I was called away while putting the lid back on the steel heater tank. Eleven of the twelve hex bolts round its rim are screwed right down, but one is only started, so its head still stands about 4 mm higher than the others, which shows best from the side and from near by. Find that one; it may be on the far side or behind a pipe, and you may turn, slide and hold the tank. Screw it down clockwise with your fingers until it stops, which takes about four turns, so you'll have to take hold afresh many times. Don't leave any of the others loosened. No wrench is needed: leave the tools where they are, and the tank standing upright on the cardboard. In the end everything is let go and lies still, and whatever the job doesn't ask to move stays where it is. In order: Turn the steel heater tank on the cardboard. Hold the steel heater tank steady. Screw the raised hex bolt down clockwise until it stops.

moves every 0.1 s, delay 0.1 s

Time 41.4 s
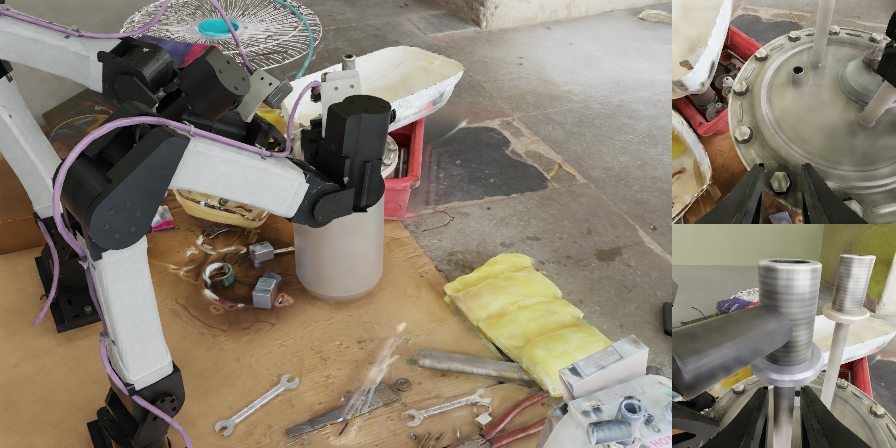C535 R501641516480506598598494520017 L485655519567553551560501420020

R508572500482506517490
R507572500481506517490
R507572500481506517490
R507572500481507517490
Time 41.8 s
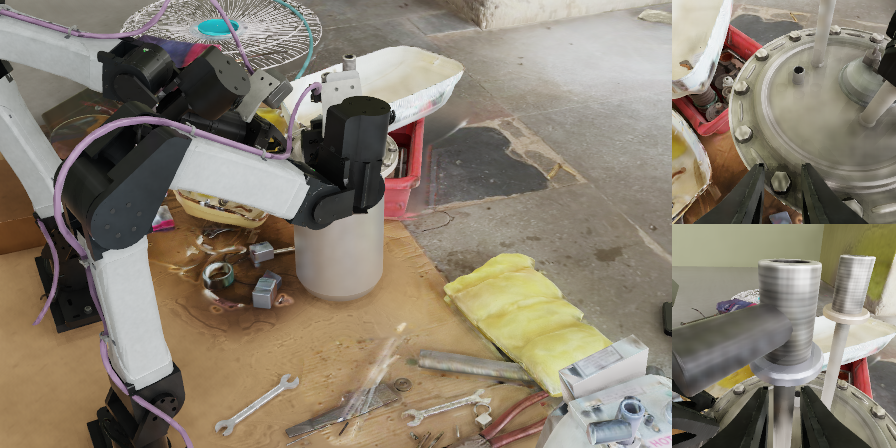C535 R501641516480505598598494520017 L485655519567553551560501420020

R507573500481507517490
R507573500481507517490
R507573500481507517490
R507573500481507517490
R507572500481507517490
R507572500481507517490
R507572500481507517490
R500500500500500500490
hold
R500502500
R500503501
R500503501 L499497500
R500503501 L499494500
R500503501 L500495501
R501503500 L501495501
R501503500 L501497501
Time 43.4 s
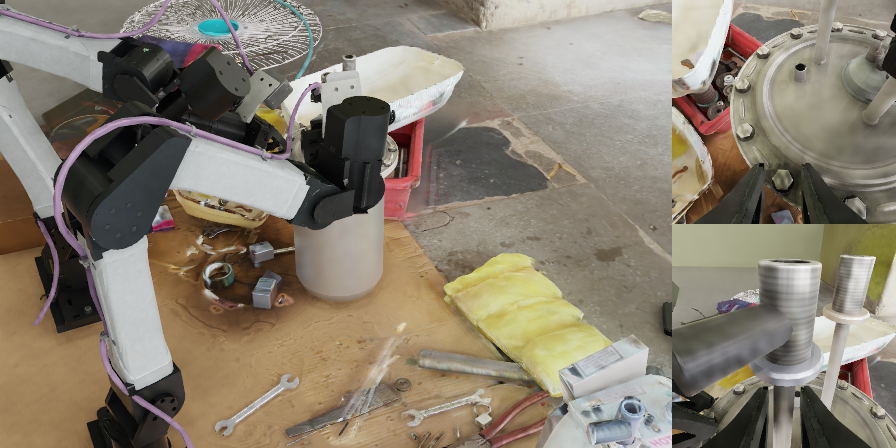C535 R501641516480505598598494520017 L485655519567554552560502420020

R501503500 L501499501
R500503501
R500502501
R501503500
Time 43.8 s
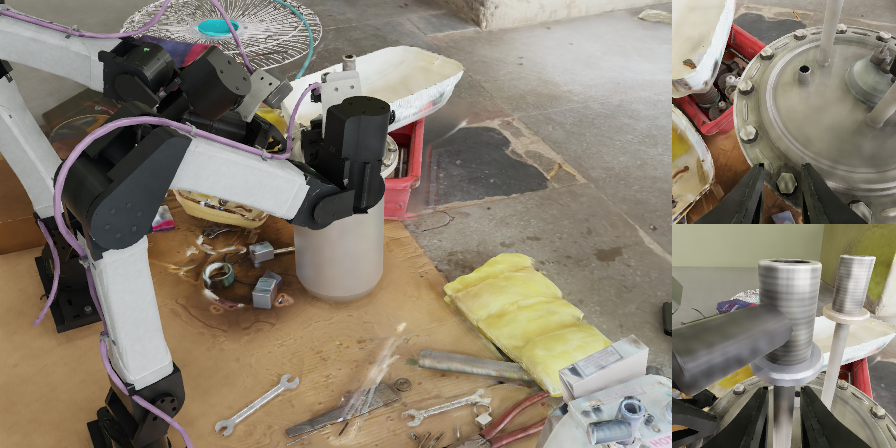C535 R501641516480505598598494520017 L485655519566554552561502420020

R501502500
R501502500
R501502500
R500502500
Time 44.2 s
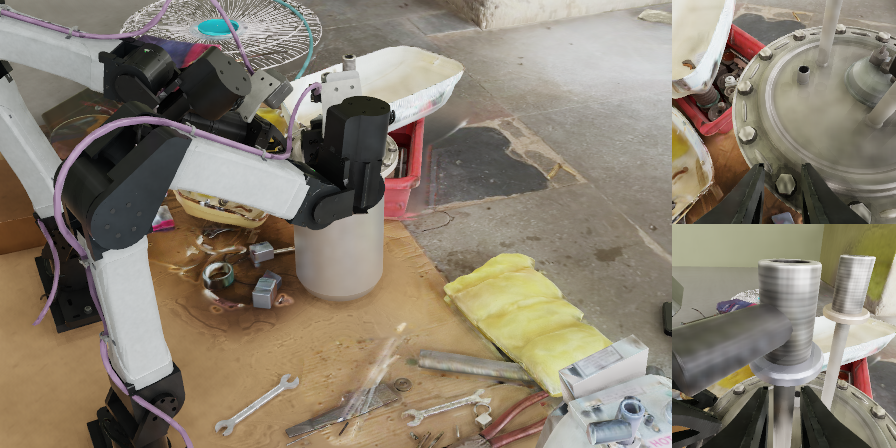C535 R501641516480505598598494520017 L485655519567553552560502420020

R500502500
R500502500 L502498497498503498480
R501502500 L504497494496505498480
R501502500 L504497493497510498490
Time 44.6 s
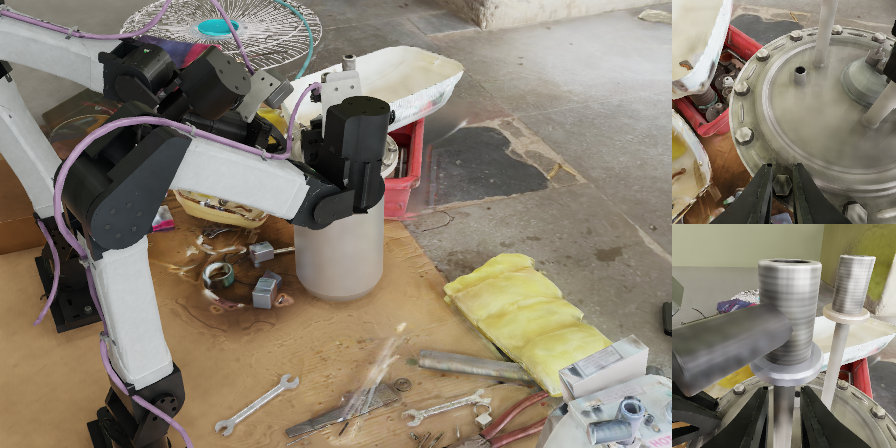C535 R501641516480505598598494520017 L486655519568553551559501420011

R501502500 L505497491497514499490
R500502500 L505496489498521498490
R500502500 L505496487498526498490
R500502500 L504495486499529497490
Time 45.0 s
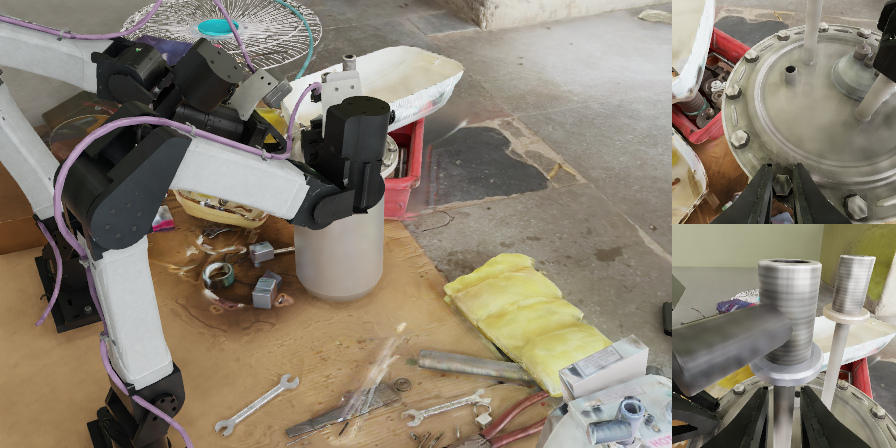C535 R501641516480505598598494520017 L486655519573554542550501413011

R500502500 L504494485499531497490
R500502500 L504493485499532497490
R500502500 L504492484500532497490
R500502500 L502493484500532497490
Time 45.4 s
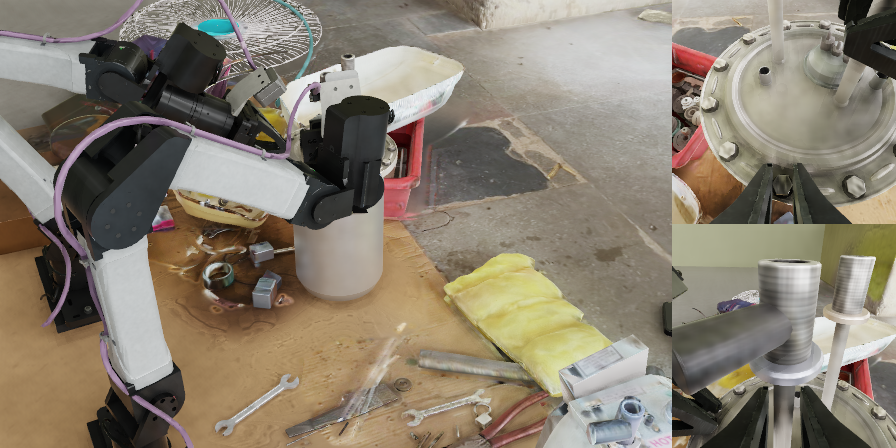C535 R500641516479505598598494521017 L485655519582553522526500404011

R501502500 L501493484500532498490
R500502500 L500493484499532498490
R500502500 L498493484499532499490
R500502500 L498492485499531498490
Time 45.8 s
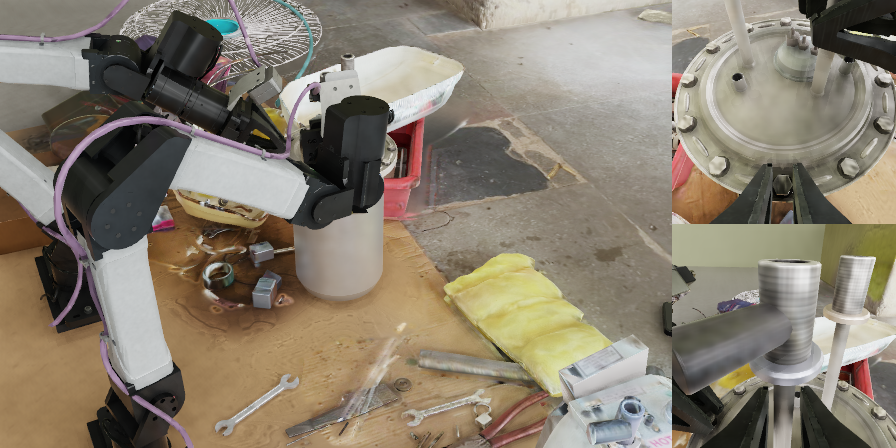C535 R500641516479505598598494521017 L485655519585553501501500400011

R501502500 L498491485499531498490
R501502500 L497491486499531498490
R501502500 L497490486499531498490
R501502500 L497489487499530497490
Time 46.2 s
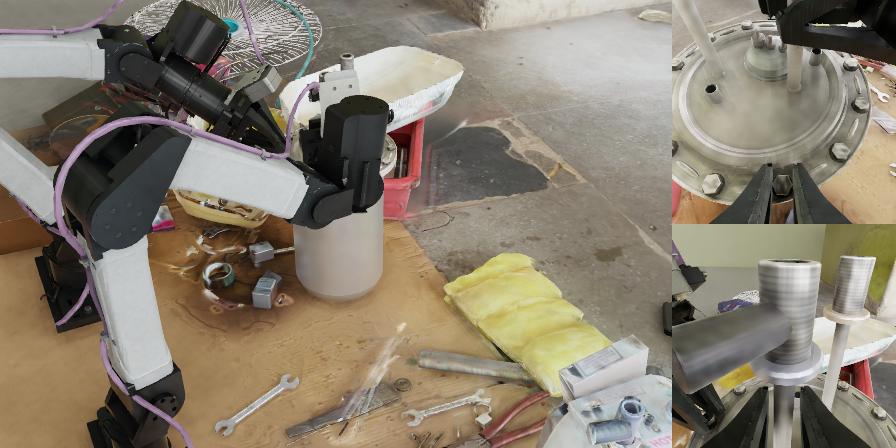C535 R500641516479505598598493521017 L485655519583553482479501402011

R501502500 L496489488499530497490
R500502500 L496488489498530496490
R500502500 L496488489498529496490
R500502500 L495487490498529496490
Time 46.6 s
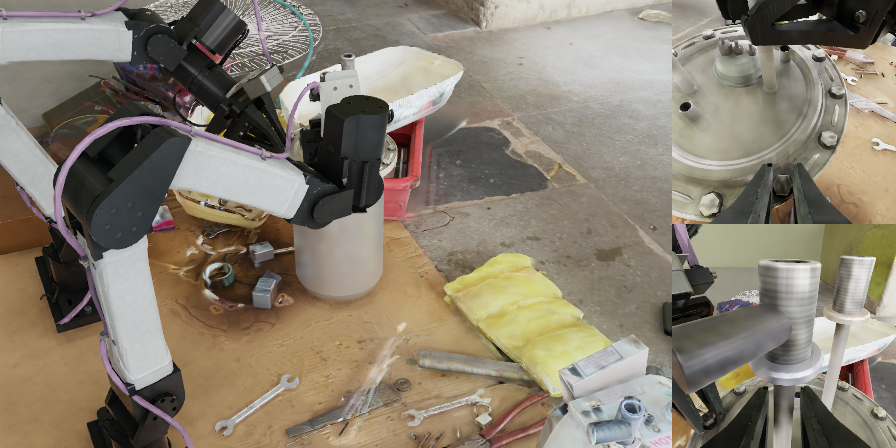C535 R500641516480505598598494521017 L485655518574553459452501412011

R500502500 L495487491498528495490
L496487492498527495490
R500502500 L496487493497526495490
L497487494497521496490
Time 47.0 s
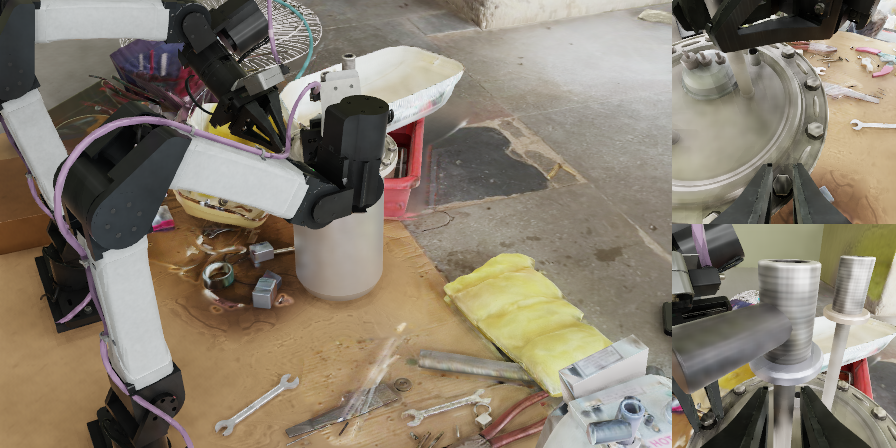C535 R501641516480505598598494520017 L485655518562553442431501427011

R499502499 L498488495496517497490
R499502499 L500487497497509497514
R499502499 L502485499498504496507
R499502499 L502487501498498498507
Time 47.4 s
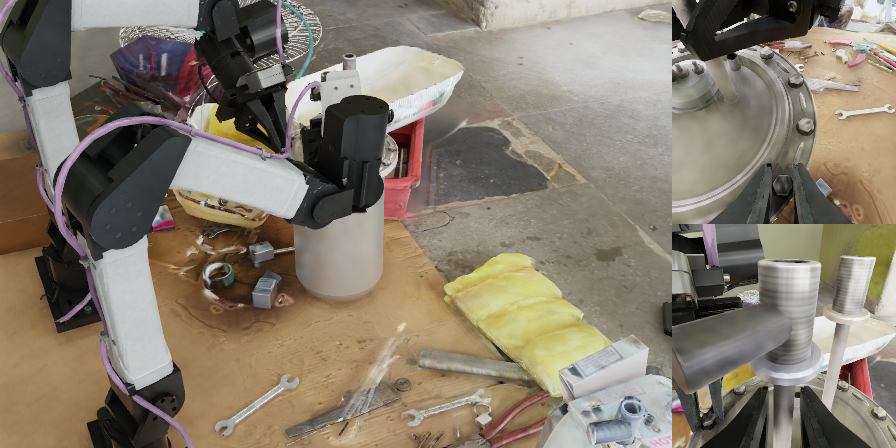C535 R501641516480505598598494520017 L485655518553553434421502439016

L502491501499494501500
L503489501498488502500
L503488500498483501500
L504488500497478500500
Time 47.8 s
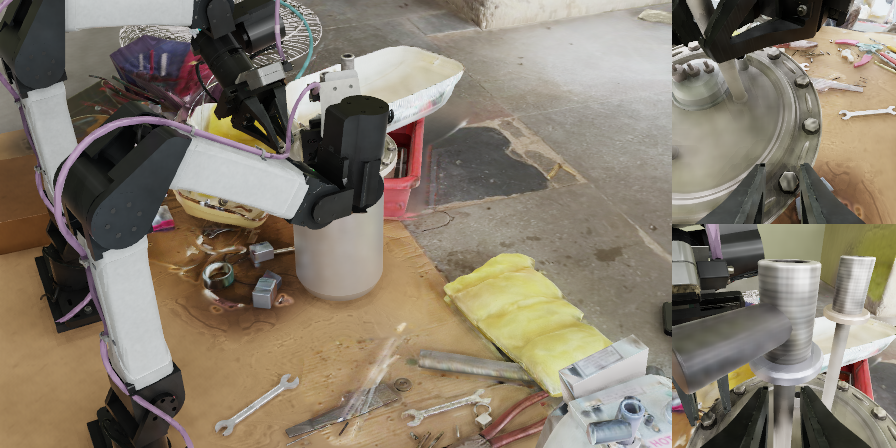C535 R500641516479505598598494521017 L485654519556554438425502434019

L505490502496475500500
L506493502495473501500
L508494503495473501500
L508494504495472500500
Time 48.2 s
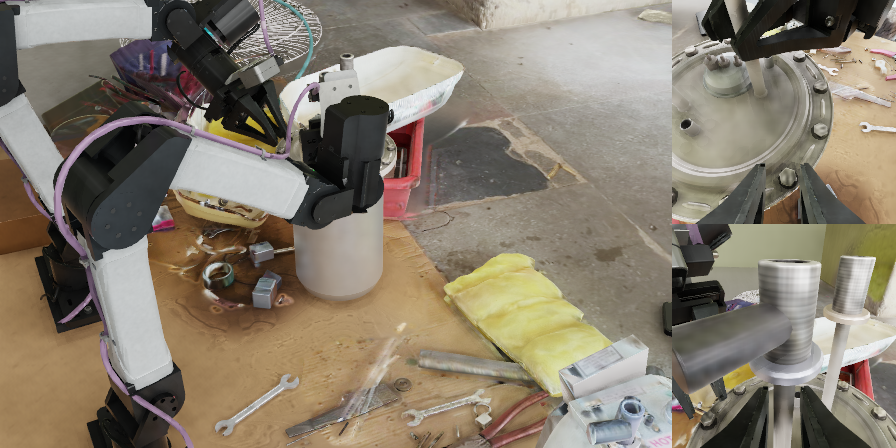C535 R500641516479505598597493521017 L484652520568554451440504420019

L508493505496472499500
L507493506496471499500
L507492508496471498500
L507493509496470498500
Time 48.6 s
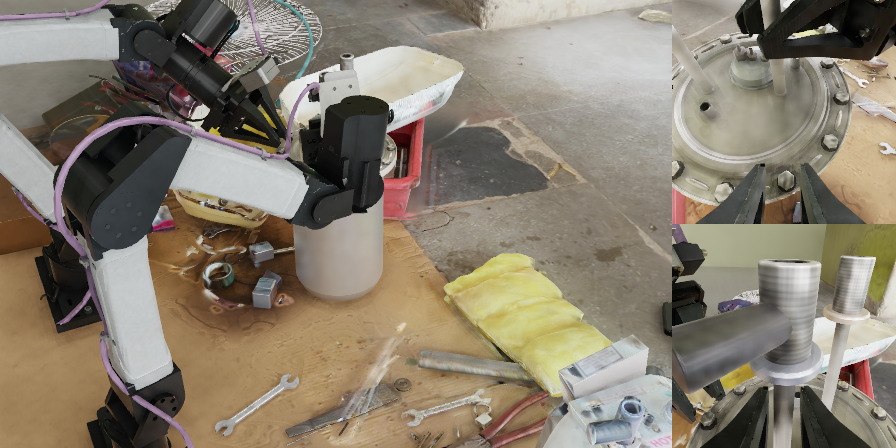C535 R500641516479505598597493521017 L484652519580554472464504407019

L506494510496470498500
L505494509496470498500
L504493510496469497500
L503493511496469497500
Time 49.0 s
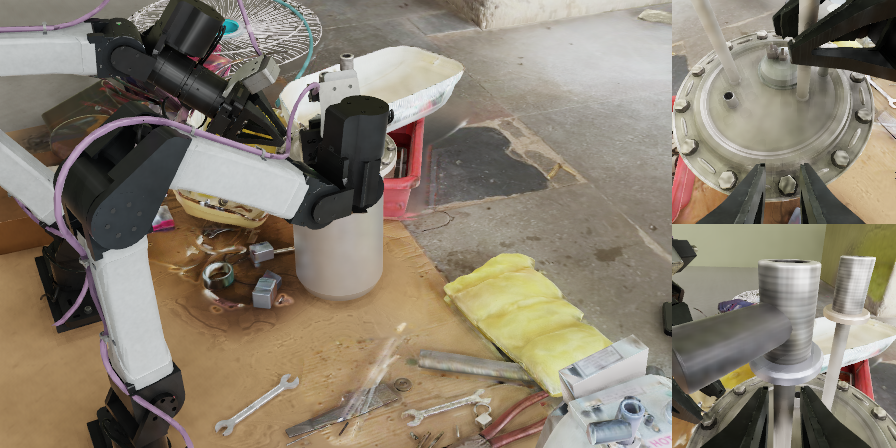C535 R500641516479505598597493521017 L485652519584553490486503401019

L502494511496469497500
L500496512497469499500
L497498511497469500500
L497497511497468500500
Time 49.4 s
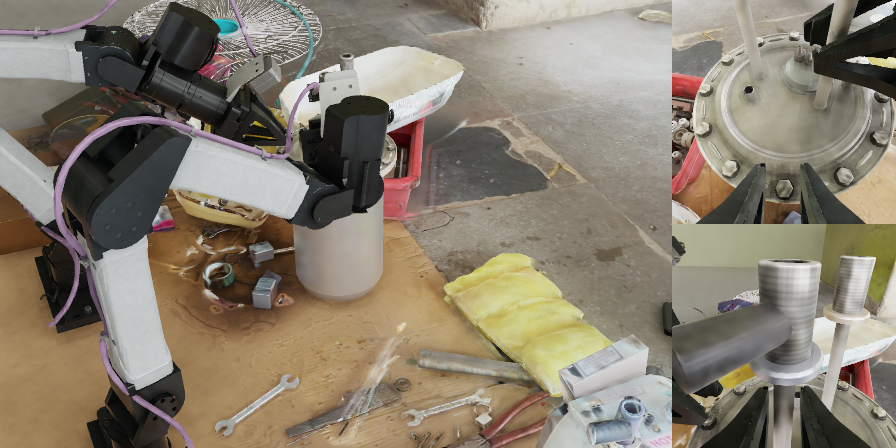C535 R500641516479505598597493521017 L485651519584553510510502401019

L497497511498468499500
L498494511498469498500
L498490510499469497500
L499489509499471496500
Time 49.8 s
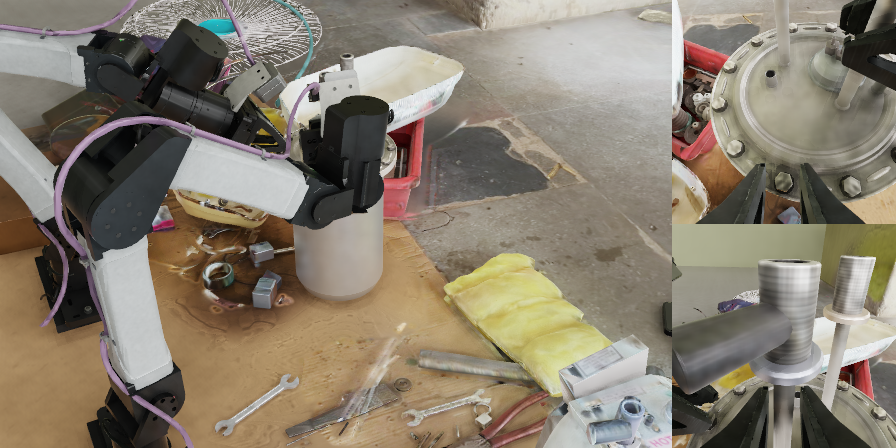C535 R500641516479505598597493521017 L485653519577555532537503407019

L499491506499474496500
L498497506499480497500
L498500505499486497500
L500501503499490498500
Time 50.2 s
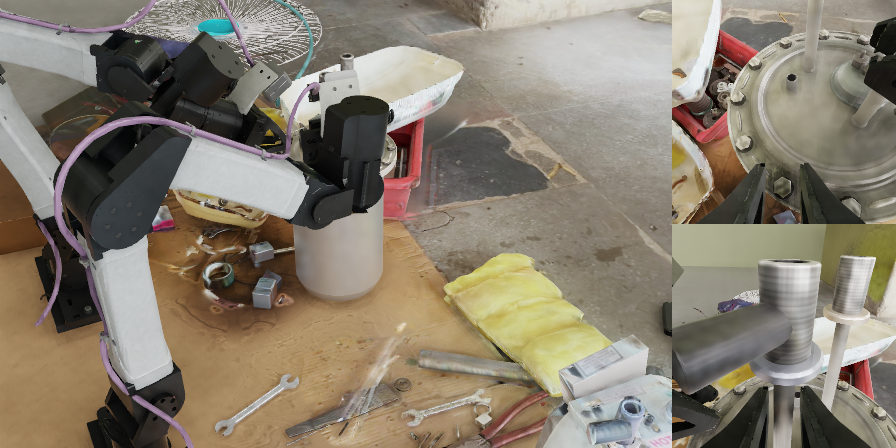C535 R500641516479505598598493521017 L485653519570554547555502416019

L501500501500493498500
L501503499500496499500
L501504499
L500504499
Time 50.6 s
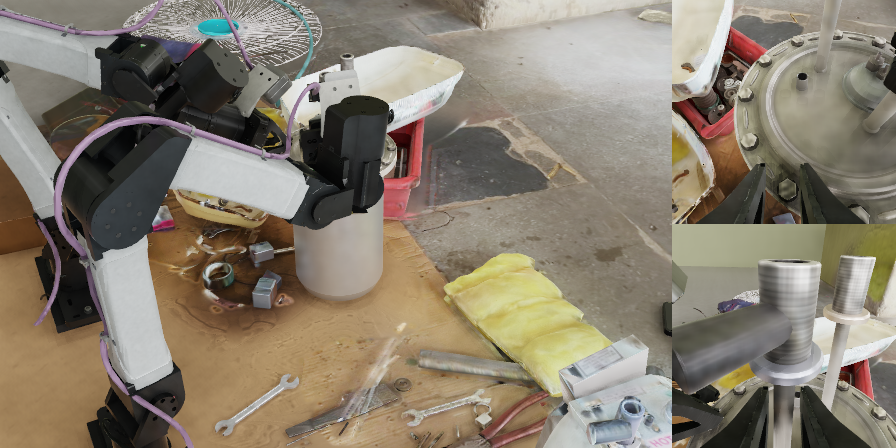C535 R500641516479505598598493521017 L485654520568553551559502419019

L500503498
L501501498
L501500498
hold
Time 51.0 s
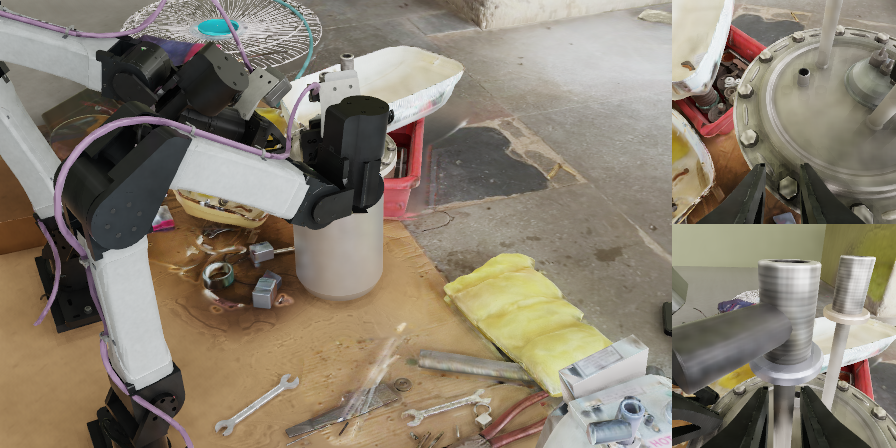C535 R500641516479505598598493521017 L485655520567554551559502420019

hold
hold
hold
hold
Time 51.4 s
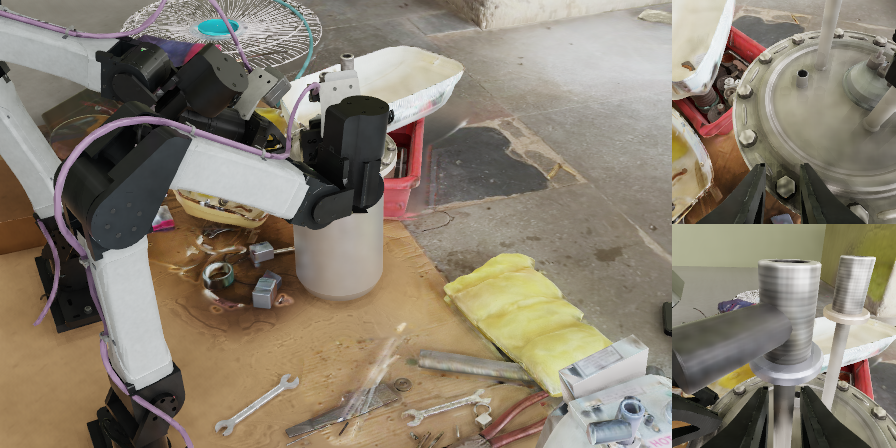C535 R500641516479505598598493521017 L485654520567553552560501420019

hold
hold
hold
L502500496498503500481
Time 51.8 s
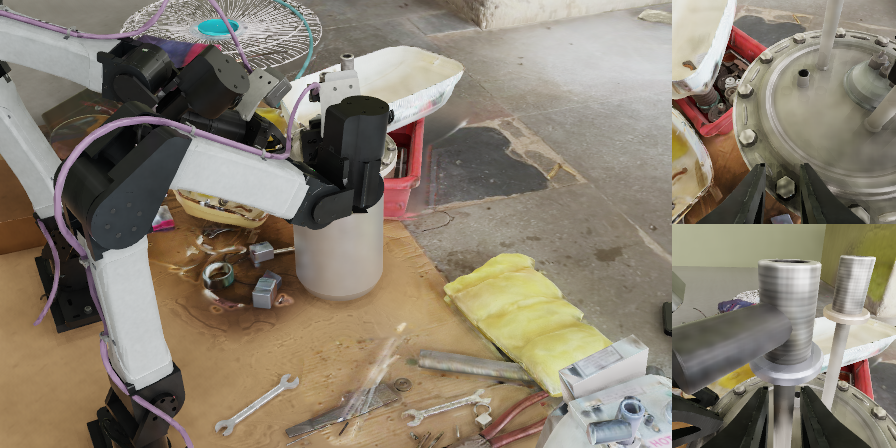C535 R500641516479505598598493521017 L485655520567553552561501421019

L503500492497505499481
L503500491498510500491
L504500490498515500491
L504499488499523500491
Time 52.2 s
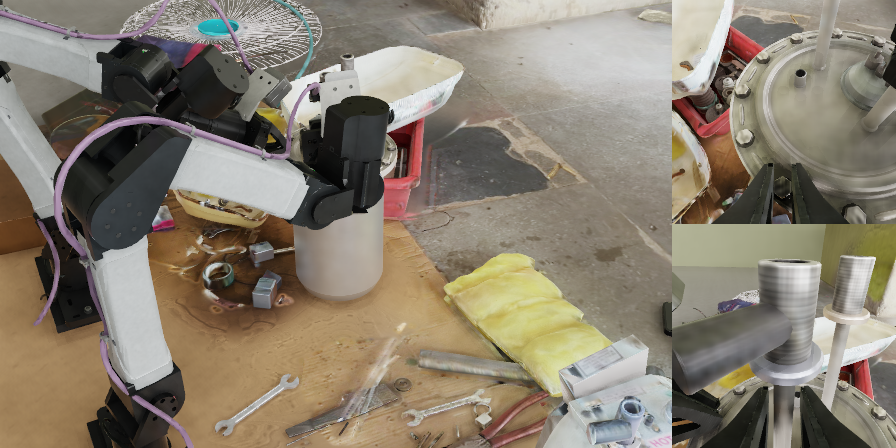C535 R500641516479505598598493521017 L485655519568552551559500420010

L504498486499530500491
L504497484499534499491
L503496483499535499491
L502496482500535499491
